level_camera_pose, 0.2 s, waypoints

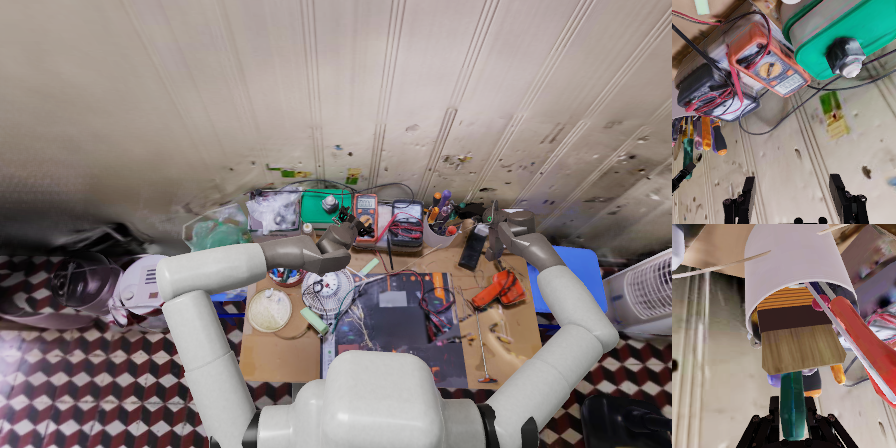R 396 1146 604, -35 69 63, -91 -12 -39, 23. L 56 1020 502, 25 72 65, -79 -24 56, 69. Camera 1361, -1 90 43, 100 1 0
R599787401465569563409488461023 L514755376525572565421476556069

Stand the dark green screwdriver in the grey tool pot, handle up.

R598791401465569563409488461019 L514755376525571565421476556070
